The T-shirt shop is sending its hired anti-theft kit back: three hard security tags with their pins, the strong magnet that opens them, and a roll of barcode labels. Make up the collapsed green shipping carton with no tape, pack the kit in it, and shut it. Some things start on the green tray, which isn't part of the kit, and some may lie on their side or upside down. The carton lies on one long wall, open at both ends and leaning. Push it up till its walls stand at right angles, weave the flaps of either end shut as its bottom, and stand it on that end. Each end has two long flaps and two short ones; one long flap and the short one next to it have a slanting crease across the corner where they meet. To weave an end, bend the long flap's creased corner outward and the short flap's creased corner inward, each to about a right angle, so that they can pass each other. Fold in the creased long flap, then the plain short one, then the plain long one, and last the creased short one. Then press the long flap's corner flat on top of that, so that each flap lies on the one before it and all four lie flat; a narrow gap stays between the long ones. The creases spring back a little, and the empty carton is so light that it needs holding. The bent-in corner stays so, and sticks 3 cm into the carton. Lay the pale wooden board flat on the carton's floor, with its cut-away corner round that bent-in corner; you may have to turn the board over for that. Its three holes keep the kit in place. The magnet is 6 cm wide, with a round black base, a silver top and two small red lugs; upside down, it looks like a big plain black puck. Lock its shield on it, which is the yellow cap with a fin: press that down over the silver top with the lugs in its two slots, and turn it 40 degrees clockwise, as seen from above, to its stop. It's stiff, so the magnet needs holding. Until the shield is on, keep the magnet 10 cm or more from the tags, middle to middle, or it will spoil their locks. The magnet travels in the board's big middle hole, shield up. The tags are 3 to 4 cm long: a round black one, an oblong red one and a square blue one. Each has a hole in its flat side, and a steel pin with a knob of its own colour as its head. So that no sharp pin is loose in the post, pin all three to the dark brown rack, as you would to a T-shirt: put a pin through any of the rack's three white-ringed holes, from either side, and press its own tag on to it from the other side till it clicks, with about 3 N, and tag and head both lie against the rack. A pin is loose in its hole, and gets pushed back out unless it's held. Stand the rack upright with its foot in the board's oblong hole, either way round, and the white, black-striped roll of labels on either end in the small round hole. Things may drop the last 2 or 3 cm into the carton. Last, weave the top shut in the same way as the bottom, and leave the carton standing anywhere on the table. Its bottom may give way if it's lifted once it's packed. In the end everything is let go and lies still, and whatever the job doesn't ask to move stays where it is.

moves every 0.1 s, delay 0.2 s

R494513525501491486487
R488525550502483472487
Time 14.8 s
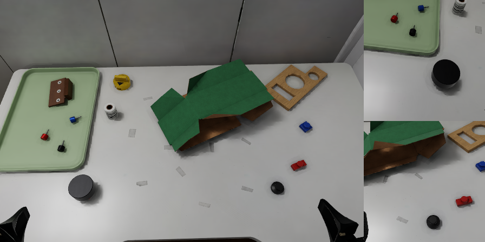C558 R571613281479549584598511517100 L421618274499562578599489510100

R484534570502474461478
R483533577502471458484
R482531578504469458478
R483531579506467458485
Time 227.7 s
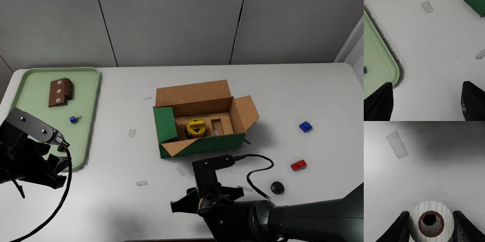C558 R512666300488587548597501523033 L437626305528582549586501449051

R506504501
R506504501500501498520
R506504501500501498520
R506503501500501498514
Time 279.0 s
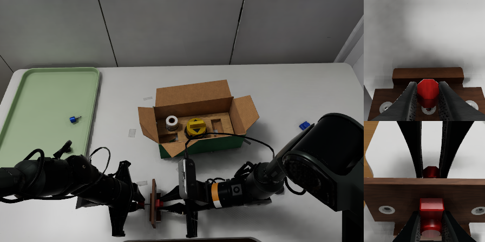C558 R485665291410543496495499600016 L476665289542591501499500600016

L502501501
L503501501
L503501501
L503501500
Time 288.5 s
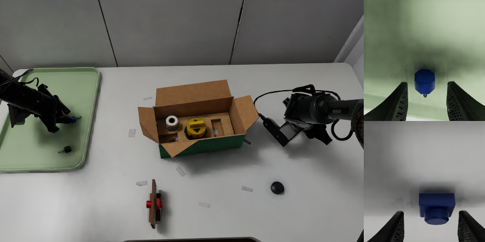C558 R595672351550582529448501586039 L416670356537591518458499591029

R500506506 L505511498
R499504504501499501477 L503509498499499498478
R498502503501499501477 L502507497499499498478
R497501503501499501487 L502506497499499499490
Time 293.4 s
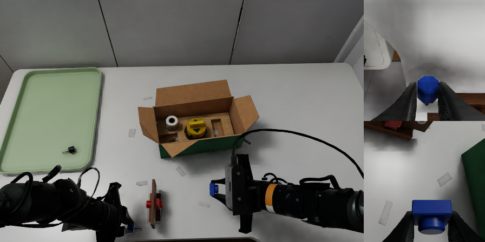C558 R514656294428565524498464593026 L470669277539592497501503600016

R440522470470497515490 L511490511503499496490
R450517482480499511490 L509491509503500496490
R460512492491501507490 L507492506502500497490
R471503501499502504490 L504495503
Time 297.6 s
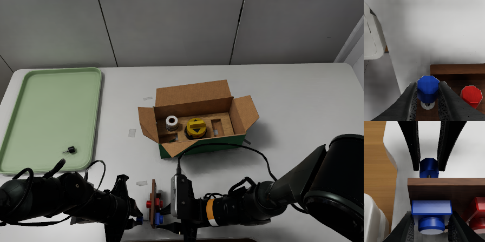C558 R485666282418557499498499600026 L475664280543591499501500600016

L503501500
L503501500
L503501500
L503501500
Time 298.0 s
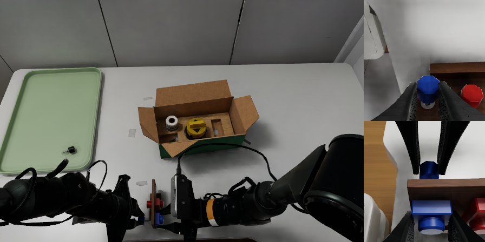C558 R485666282418557499498499600026 L476664280542591499501500600016

L503500500
L503500500
L503500500
L503500500
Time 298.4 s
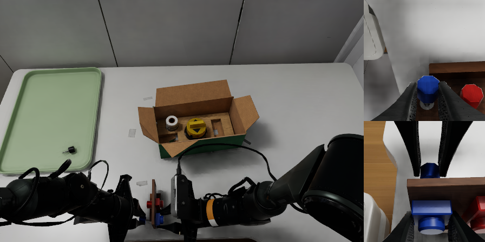C558 R485666282418557499498499600026 L477665280542591500501500600016

L504500500
L504500500
R499499500 L505499500499498500490
L505499500
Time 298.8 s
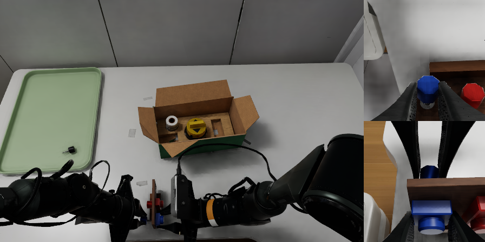C558 R485666282418557499498499600026 L478665280542591500501500600016

L504500501
L502500501
hold
hold
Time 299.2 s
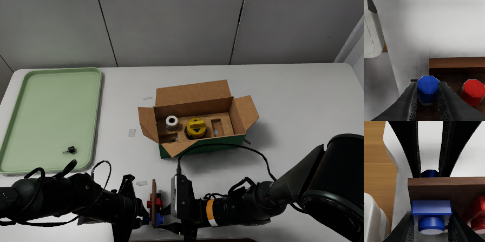C558 R485666282418557499498499600026 L479665280542591500500501600016

hold
R498499500 L503500500
R497499500 L505500500
R496499500 L506500500
R496499500 L506500500
R495498500 L507500500
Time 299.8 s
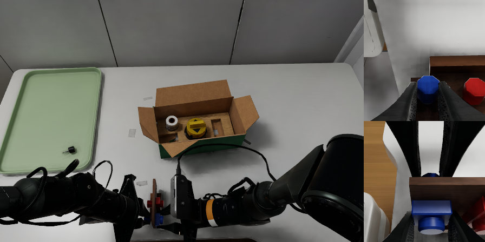C558 R485667282418557499498499600026 L480665280542591499499501600016

R494498501 L508499500
R494498501 L508499499
R493497501 L509499500
R493497501 L508498500
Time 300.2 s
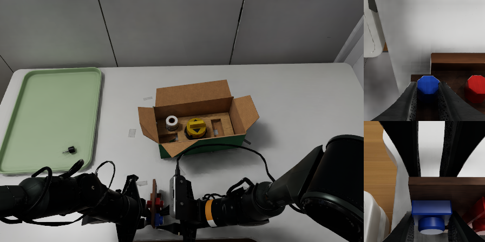C558 R485667282419558499498499600026 L481665280541591499499501600016

R493497501 L508498500
R493497501 L508498500
R493497501 L508498500
R493497501 L508498500
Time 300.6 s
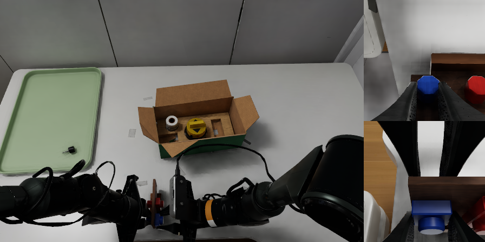C558 R485667282419558499498499600026 L481665280541591499499501600016

R493497501 L508498499
R493497501 L508498499
R493497501 L508498500
R493497501 L508498500
R493497501 L508498500
R493497501 L508498500
R493497500 L508498499
R493497501 L508498499
R496499500 L504500499
R500502500500500503490 L500502498
R499501500500500503514 L501502498500501499514
R499501500500500502510 L501502498500501499510
R499501500500500501506 L501501498500500499507
R501503500
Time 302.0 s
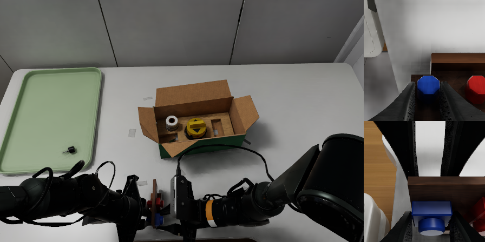C558 R484667282417556499498499600036 L481665280542591499500501600026

R502503499
R502503499 L498501499
R502502499 L498501498
R501502499 L498501498
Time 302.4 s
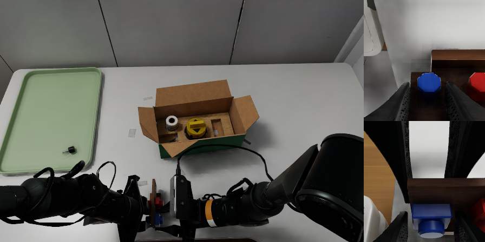C558 R484667282417556499498499600036 L482665280542591500500501600026

R509497499 L495493499
R516492499 L491485499
R522488499 L487480502
R524485499 L485480502
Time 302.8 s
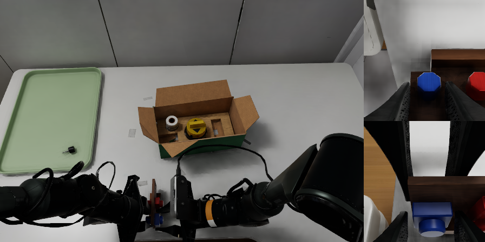C558 R486666282417556500499499600036 L481664280543590501499500600026

R540478506510505492500 L470486517499498501500
R556471513520512484500 L457492533499496502500
R569468521523519480500 L447497546500495502500
R575469525521524480500 L445499551501496501500
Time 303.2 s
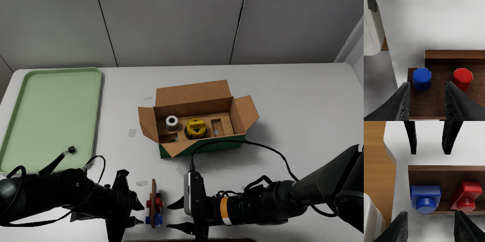C558 R496657284419558508502488599036 L472660284541591501495502600026

R577470525512527484500 L443501552501497501505
R577470522506529487500 L442503551501497502505
R578469522497533492500 L441503550500497502505
R578469523492536495500 L441503550500497502500
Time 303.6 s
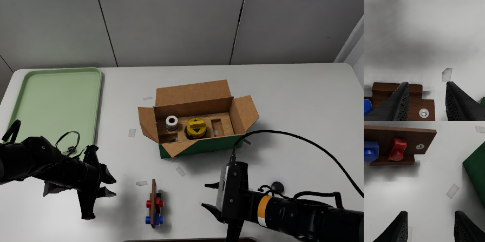C558 R518644294436564542525465591036 L454660302541591505487500599030

R577467523484540500500 L441503549499496502500
R574465520479540504500 L440503549499496502500
R571464516473539510500 L440503549499496501500
R568464514471538515500 L440503549500496501500
